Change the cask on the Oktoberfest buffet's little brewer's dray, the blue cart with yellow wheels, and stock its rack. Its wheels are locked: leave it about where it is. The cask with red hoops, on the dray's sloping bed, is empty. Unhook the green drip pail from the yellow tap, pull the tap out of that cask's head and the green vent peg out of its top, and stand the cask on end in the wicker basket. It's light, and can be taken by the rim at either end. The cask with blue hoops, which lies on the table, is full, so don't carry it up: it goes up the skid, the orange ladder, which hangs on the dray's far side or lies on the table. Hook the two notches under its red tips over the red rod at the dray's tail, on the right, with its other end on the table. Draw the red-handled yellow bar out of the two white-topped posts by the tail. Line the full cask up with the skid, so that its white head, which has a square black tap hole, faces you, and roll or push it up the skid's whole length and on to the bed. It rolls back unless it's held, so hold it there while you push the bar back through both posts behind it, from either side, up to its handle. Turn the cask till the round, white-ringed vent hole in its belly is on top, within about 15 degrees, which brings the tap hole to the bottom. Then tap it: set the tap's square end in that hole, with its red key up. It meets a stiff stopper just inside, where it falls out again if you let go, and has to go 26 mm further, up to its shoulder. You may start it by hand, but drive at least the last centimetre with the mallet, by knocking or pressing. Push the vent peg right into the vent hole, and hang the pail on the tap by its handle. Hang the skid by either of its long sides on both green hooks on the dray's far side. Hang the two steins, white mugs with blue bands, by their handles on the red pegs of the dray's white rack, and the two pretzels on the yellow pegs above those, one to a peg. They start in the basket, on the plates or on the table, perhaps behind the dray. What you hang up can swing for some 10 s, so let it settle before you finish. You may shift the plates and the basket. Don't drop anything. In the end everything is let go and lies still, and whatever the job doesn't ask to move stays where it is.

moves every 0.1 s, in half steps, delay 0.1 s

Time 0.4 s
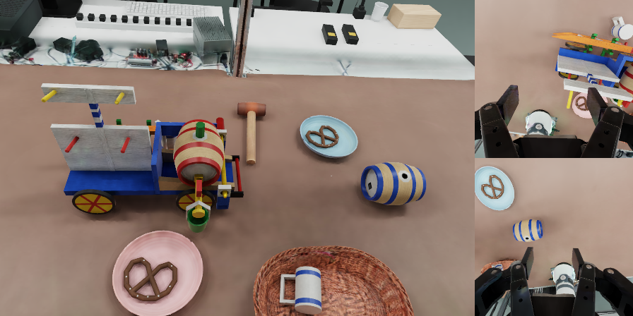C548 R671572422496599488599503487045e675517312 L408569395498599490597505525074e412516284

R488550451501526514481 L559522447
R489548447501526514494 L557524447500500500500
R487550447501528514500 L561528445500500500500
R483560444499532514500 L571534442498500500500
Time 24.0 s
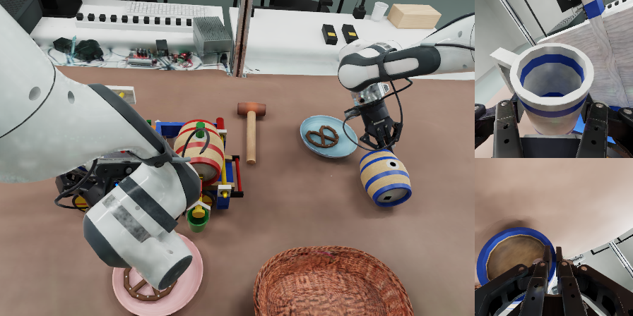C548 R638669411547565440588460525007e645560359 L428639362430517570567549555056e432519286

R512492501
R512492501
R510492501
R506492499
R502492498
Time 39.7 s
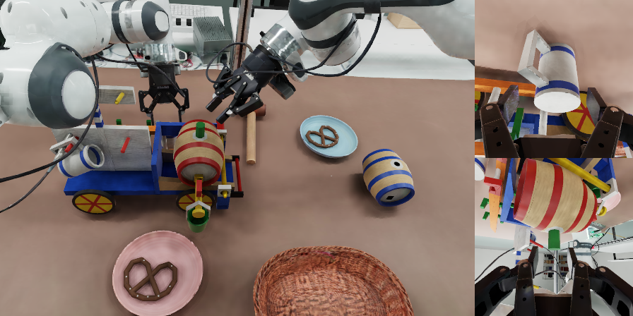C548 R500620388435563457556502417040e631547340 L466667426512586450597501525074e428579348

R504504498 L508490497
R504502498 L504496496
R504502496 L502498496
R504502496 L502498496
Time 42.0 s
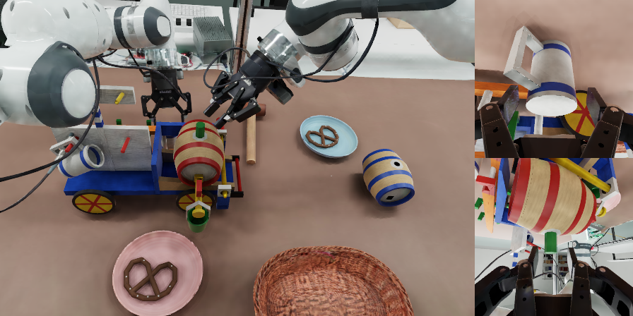C548 R498623385435563457557502418040e630547340 L468671423513585449597499523074e428578348

R478520494 L501512492
R478520496 L501512492
R476518496 L501514492
R474520496 L501516492
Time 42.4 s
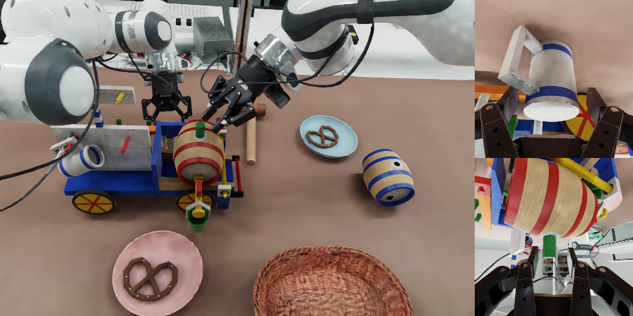C548 R497625383435563457557502418040e629548340 L468673421513585449597500523074e428576348

R476518496 L501512494
R478514500 L500508496
R482510502
R484506505
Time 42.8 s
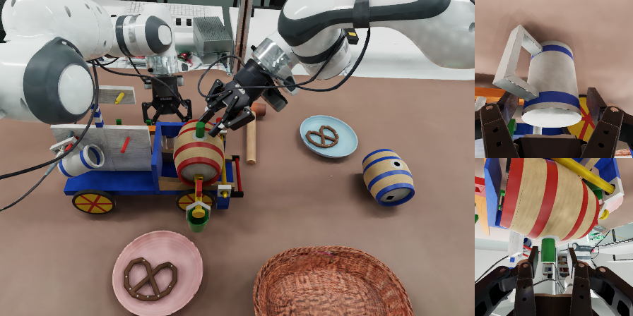C548 R496626382435563457557502418040e629549340 L468674420512585449597500523074e428576347

R484504505
R484504505
R484504505
R483504507
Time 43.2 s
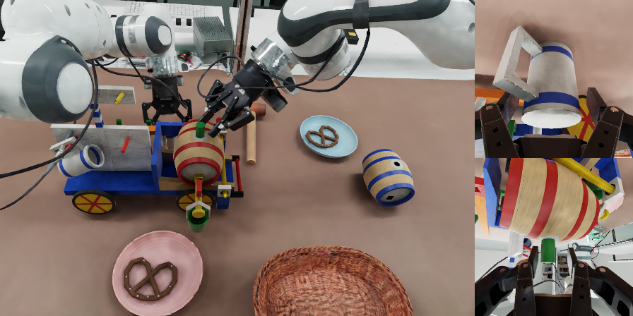C548 R496626382435563457557502418040e628549340 L468674421513585450597499523074e428575347

R487506507
R493506507
R497504506
R499502506
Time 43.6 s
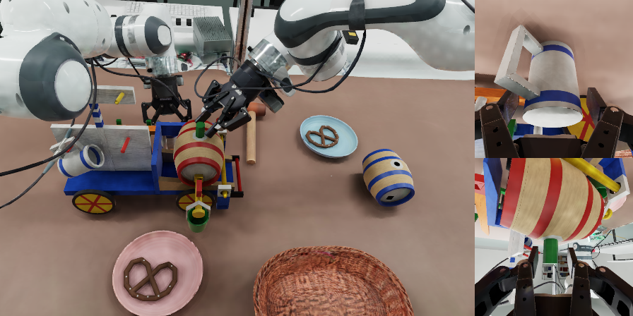C548 R494627382435562457557502418040e627550340 L468674420513586450597499523074e428574347

R499500506
R500500504
R500500504
R500502504
R500502504
R500502504
R500502504
R500502504
R500502504
R502502502500502498460 L500500502500500500460
R502502500500500498460 L500500502500500500460
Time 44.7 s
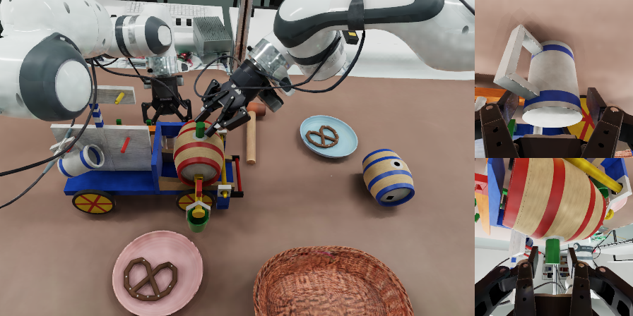C548 R494627383435563457557503418040e627551340 L468674420512586450597499523073e428574347

R502500500500500498461 L500500502500500500460
R502500500500500498476 L500500502500500500460
R502500500500500498480 L500500502500500500460
R502500500500502498480 L500500502500500500460
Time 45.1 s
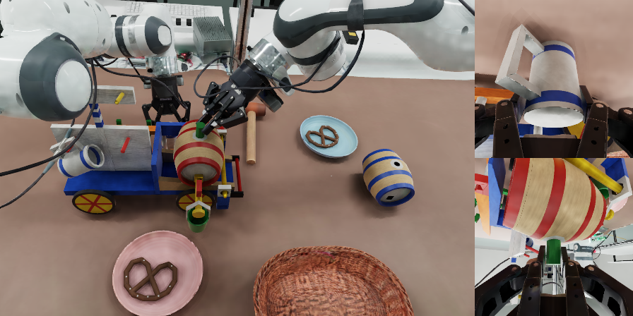C548 R494627383435563458557503418020e627551340 L468674421512586450597499523056e428574347

R502500500500502500480 L500500502500500500460
L500500502
L500500502
L500500502
L502500502
L502502500
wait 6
R502500498
R504500498
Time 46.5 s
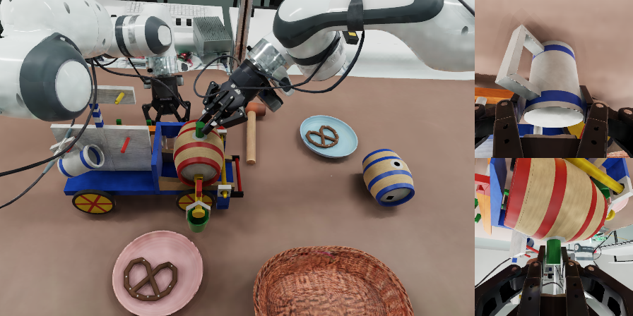C548 R494627383435563458556503417020e627551340 L468674421512586450597499523056e428574347

R504500498
R504500498
R504486498 L500476500
R504472496 L500450500
R506460497 L502422504502502500490
R506450497 L502398504504504500490
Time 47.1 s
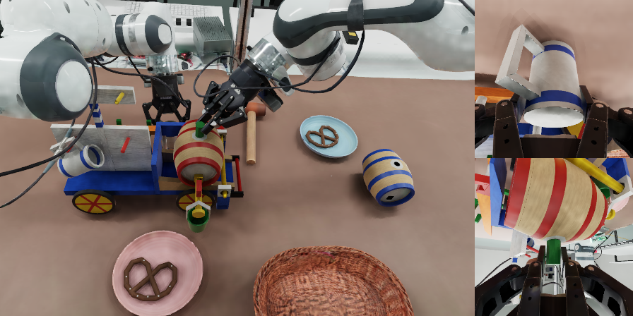C548 R493626383434563458556503417020e627550339 L469670422512586451597499523056e428572346

R506450497 L502402502504504500490
R508438497 L505386510512512501490
R508426497 L508374519520518502490
R526434504505494492490 L508374523524522502490
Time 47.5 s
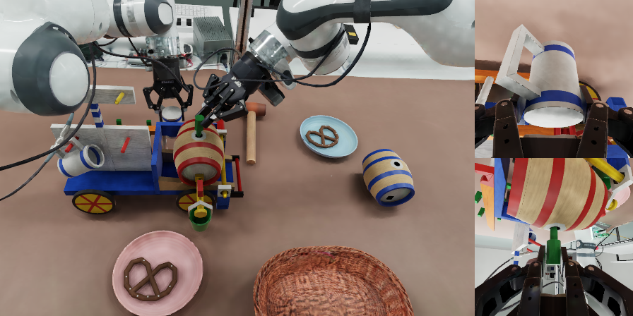C548 R493620384433562460554504416020e628548338 L471657425512589455598496519056e429568344

R541446512511492489490 L504378522524524504490
R554462523518490483490 L498388522524524506490
R545476518513492487490 L491422513517518508490
R553496517518492483490 L489426509515518507490
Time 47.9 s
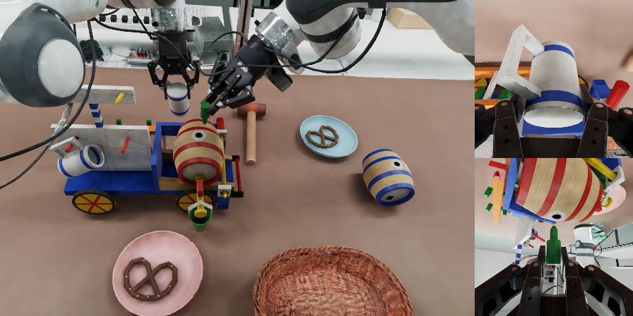C548 R498613387437568463556508418020e630544337 L475640430509594467600494507056e431560341

R561512519522490480490 L489422507517522508490
R572522522526488476490 L489408507521524510490
R576528525528486474490 L490396497523528510490
R578532525530486475490 L491388487525530512490
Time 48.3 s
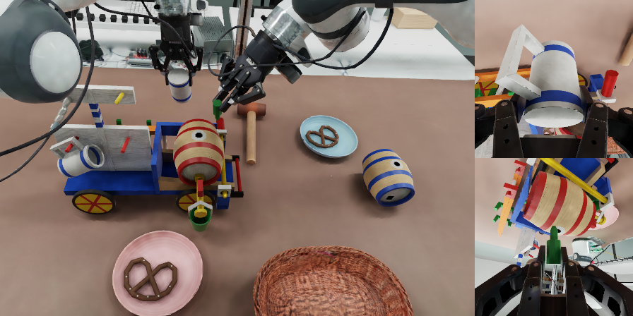C548 R505617392444577469559512420020e632542335 L475630432505596474600494497056e432555338

R574532521530486477490 L488398479523528512490
R572538521530484477490 L483406464523530514490
R570544522532482477490 L478412452521532514490
R566544520532482479490 L475420446519530514490
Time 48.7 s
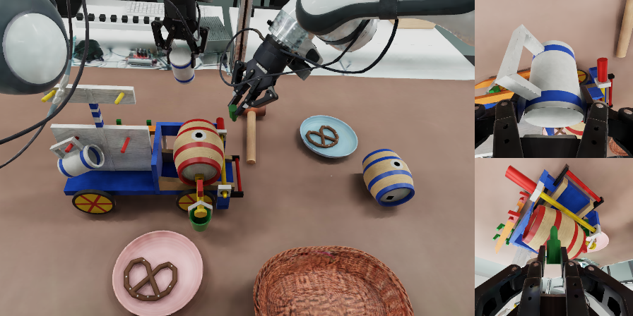C548 R514623396454586478565515425020e632540333 L477615431498599485598499482056e432546331

R564546522532482479490 L472422433519530516490
R566546520532480479490 L468424427519530518490
R566544520532480479490 L469426421519530518490
R566542520530480479490 L468430413518532520490
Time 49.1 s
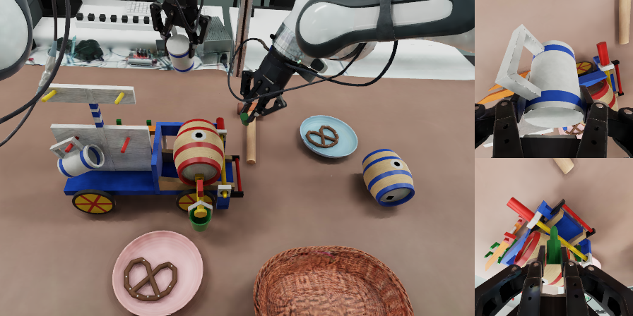C548 R522632400464593489571519432020e633538331 L476603424492599493595505468056e430535320

R567542518530480479490 L466434409516532520490
R567542518530480479490 L464438406516534520490
R567542518530480479490 L462442404516534520490
R567540518530480477490 L461446402514534521490
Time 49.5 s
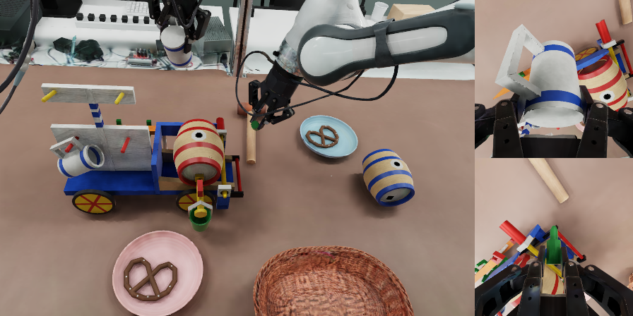C548 R530640404474596500578521441020e632537329 L475593413486599501588513454056e428526307

R567538518530480477490 L459450400514534521490
R565536518530482477490 L457456396514532521490
R565536518530482477490 L457460396512532521490
R565536518528484476490 L455464394512534523490
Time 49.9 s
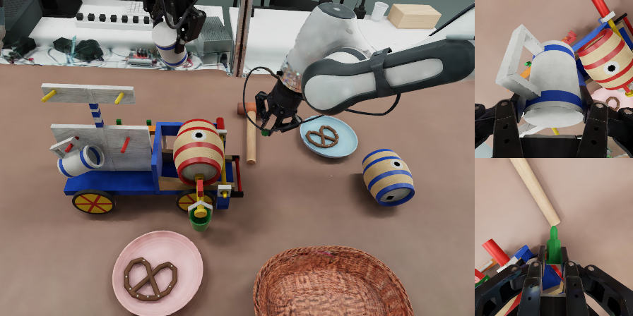C548 R539648407483598513585521451020e632537327 L473586400480598507578520441056e424519293

R549520510520490484490 L461476420510524519490
R547518512520490484490 L459480420510524519490
R551518517524490482490 L457484418508526519490
R557524519528488478490 L456482408508530521490
